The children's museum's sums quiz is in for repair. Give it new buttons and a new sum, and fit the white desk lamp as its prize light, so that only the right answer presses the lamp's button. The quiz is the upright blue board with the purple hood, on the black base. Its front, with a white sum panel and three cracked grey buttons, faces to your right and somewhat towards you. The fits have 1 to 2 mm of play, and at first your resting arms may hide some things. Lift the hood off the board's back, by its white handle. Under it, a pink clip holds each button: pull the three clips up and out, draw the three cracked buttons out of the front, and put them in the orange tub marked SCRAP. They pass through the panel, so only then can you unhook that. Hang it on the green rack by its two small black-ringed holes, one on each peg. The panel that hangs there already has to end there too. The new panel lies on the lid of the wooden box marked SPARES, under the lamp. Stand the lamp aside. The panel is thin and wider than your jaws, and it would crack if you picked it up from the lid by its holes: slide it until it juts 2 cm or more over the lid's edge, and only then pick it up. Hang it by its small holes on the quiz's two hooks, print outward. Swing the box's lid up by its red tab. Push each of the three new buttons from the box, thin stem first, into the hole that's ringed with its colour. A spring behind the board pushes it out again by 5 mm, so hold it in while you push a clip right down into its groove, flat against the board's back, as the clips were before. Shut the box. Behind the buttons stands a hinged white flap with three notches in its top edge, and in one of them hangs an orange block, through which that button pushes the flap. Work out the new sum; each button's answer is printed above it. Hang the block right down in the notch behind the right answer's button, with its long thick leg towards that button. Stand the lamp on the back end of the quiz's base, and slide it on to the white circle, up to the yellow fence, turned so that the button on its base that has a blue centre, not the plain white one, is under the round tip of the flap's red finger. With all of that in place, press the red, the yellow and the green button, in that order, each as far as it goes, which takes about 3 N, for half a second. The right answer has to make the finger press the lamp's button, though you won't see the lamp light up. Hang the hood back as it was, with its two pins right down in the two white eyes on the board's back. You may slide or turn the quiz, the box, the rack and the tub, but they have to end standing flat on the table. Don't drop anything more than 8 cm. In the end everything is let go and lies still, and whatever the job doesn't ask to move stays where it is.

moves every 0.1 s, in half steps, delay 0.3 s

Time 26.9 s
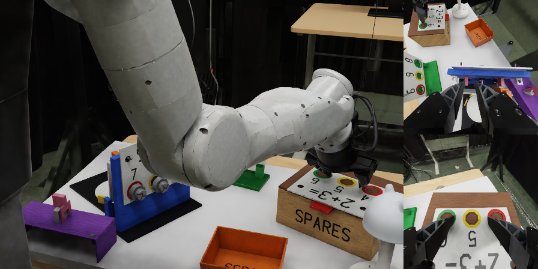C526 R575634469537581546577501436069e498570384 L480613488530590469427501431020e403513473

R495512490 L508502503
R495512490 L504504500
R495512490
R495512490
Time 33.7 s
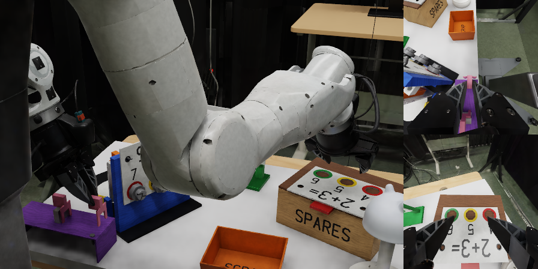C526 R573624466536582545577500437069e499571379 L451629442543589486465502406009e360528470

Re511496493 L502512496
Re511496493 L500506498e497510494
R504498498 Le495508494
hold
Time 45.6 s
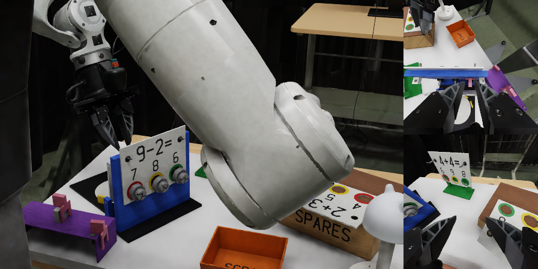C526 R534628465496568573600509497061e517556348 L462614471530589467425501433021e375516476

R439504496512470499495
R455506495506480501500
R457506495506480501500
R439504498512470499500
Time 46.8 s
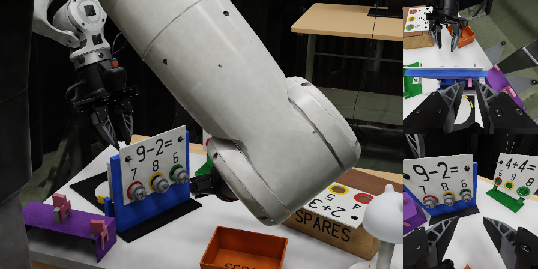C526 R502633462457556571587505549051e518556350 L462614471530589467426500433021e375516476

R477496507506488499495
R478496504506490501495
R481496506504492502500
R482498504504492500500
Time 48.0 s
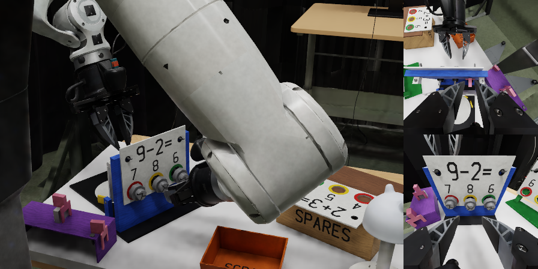C526 R488635461442551564574501567046e517558354 L462614471530589467426500433021e375516476

R498496504
R498496504
R498496504
R498496504
R498496504
R500496504
R500496504
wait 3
R482502518 L500528500
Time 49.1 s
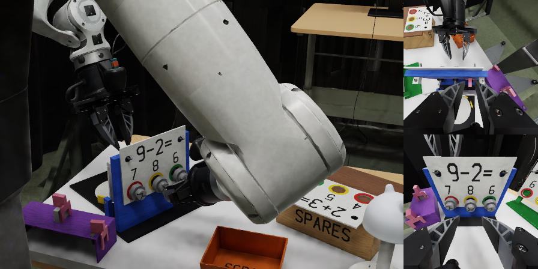C526 R488634461442550564574500567046e516559355 L462613471530589467426500433021e376518476

R466504536 L500556500
R459504545 L498570496
R463502546 L498570496
R475502531 L500548498
R486500520 L498528496
R497502506500500500460 L500512500500500500480
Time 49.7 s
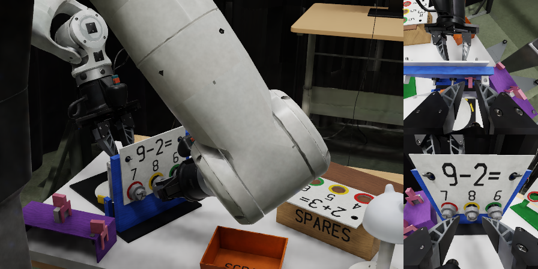C526 R481636469442550564574500567046e514562359 L462625471531589467426501433021e378522475

R500500502500500500460 L500506498500500500480
R500502500500500500467 L502502498500500500492
R500502500500500500467 L500502498500500500492
R502502500498500500467 L500502498500500500492
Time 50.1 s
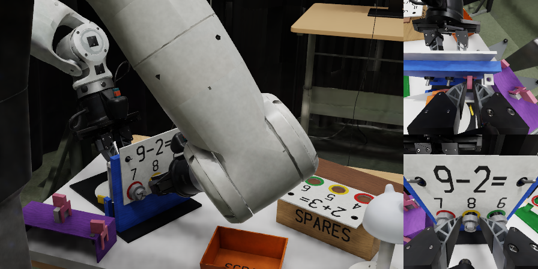C526 R479636471442550564574500567034e512564361 L462628471531589467426500433009e380525474

R516502484 L500480498
R529502467 L500456498
R543502453 L502434502
R547504449 L502426504e470472505
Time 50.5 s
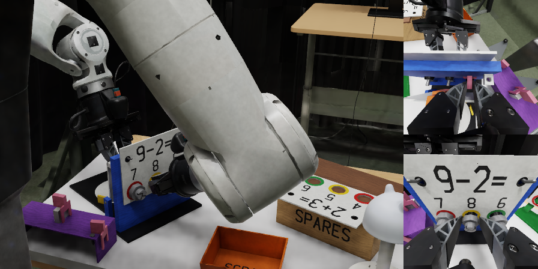C526 R480635470441550564574501567034e513563360 L462627470530589467426500433009e379523474

R538506458 L503440506e476482503
R537504454496502496490 L496448504502490498492
R545496447493506495490 L486444501502480498492
R543498449491506495490 L488448501502482498492
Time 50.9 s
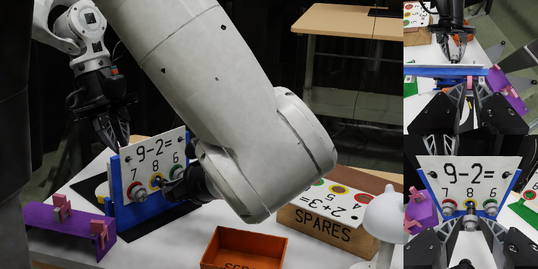C526 R488635461442550564574500567034e517558354 L461613470531589467427500432009e372518475

R542496445485510492490e513466452 L484456500500478498492
R548488445480514486490e516456446 L480456498500470498492
R531492452485510490490 L484468500502478498492
R529502449481510490490 L485470496502478498492
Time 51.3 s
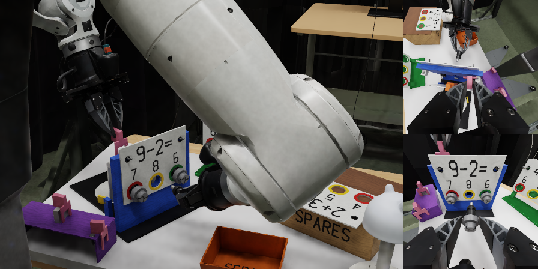C526 R497634454448556564578501563034e520553348 L458605470535589471437500422009e365515474

R542506443476516486490 L477468496500470500492
R532502456485510490490 L483478496500480500492
R527516453485510492490 L485488496500480498492
R541526447479516488490 L477490496500470498492
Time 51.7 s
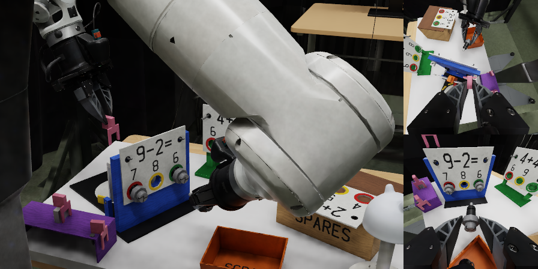C526 R505632444461569561584501554034e522546340 L453598470541589480456500410009e354514471

R530520457483510492490 L479494494500478500492
R522530463487508493490 L483500492500478500492
R530548463485512490490 L479506496500470500492
R521540470487508493490 L481508492498478500492
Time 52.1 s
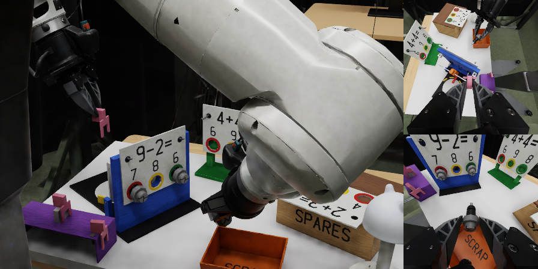C526 R511635437469577556588501547034e524542337 L450596470544589487470501405009e347515468

R507544487 L479514492500478498492
R504556500 L474520497500468498492
R500538502 L467532489498462500492
R501508508 L469536489500462500492
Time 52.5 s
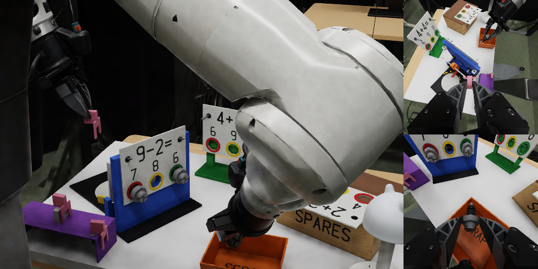C526 R515644432476582551590500543034e523543337 L446597470546589496489502401009e342519464

R502498504 L468538487498464500492
L469538489498464500492e484514482
L469538491498464500492e486512483
L466540487498464500492
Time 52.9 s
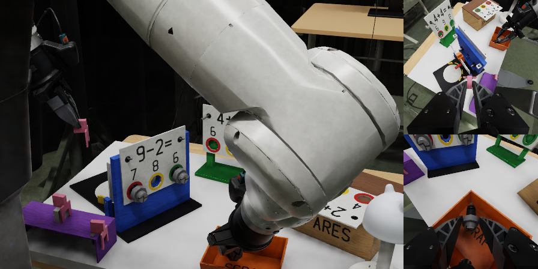C526 R515649432475582552591501542034e521546338 L439603469545589509517501401009e336523458

L466540487498464500492
L466538487498464500492
L469536489498462500492
L469538489498462500492
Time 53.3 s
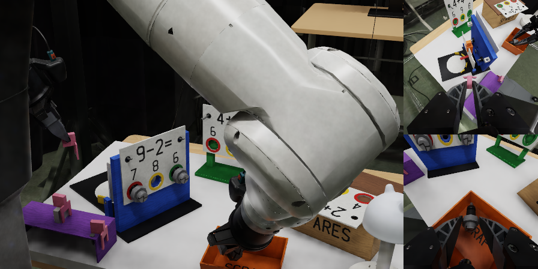C526 R515649432475582552591501542034e521546338 L433611469542588521543501410009e333527454

L471538489498464500492
L469540489498464500492
L469540489498464500492
L469538489498464502492
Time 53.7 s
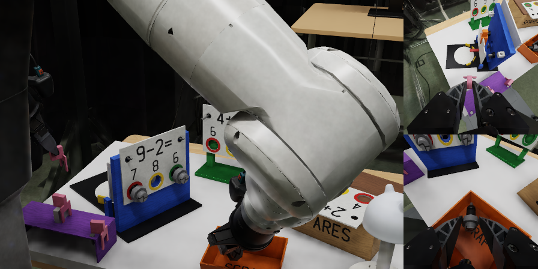C526 R515648432475582552591500542034e521546338 L426618468534588533569500428009e333532451

L481524492498478502492
L485520494500482500492
L482522498502478500492
L481524492498480500492
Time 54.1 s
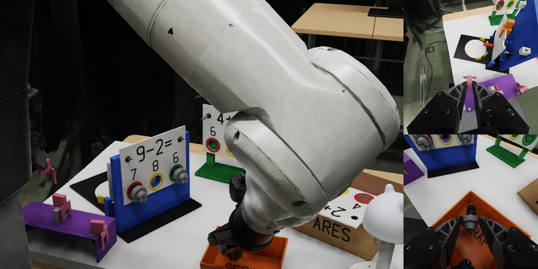C526 R515649432475582552591500542034e521546338 L421624467526589538582500443009e333535449

L489516495498486500492e500516486
L490512497500488500492e500516486
L492512497500488500492
L490512497500490500492
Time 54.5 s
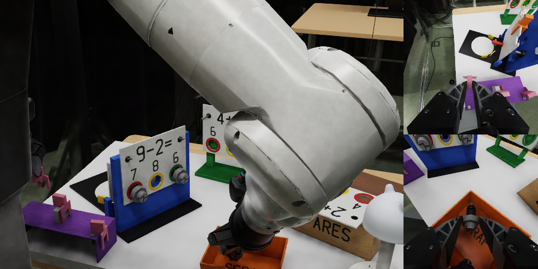C526 R515649432475582552591500542034e521546338 L418627467521588542589500455009e334538447

L492510497500490500492
L492512497500490502492
L494510497500490500492
L494508499500492500492
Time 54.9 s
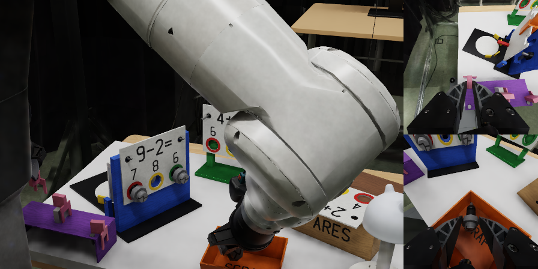C526 R515649432475582552591500542034e521546338 L415629466518588543592500462009e334540446

L496506498
hold
hold
hold
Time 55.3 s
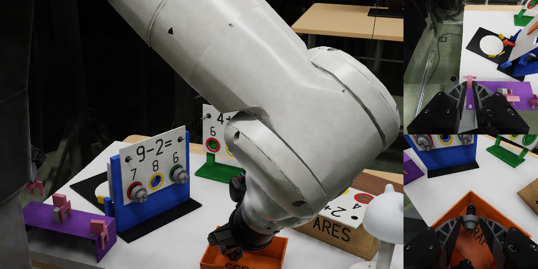C526 R515649432475582552591500542034e521546338 L415631466516588544594500466009e335541445

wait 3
R500500500500502500514 L500512498
R500500500500502500513 L500526496
R498500500500500500510 L501538494
L500546496
R496472504 L500534498
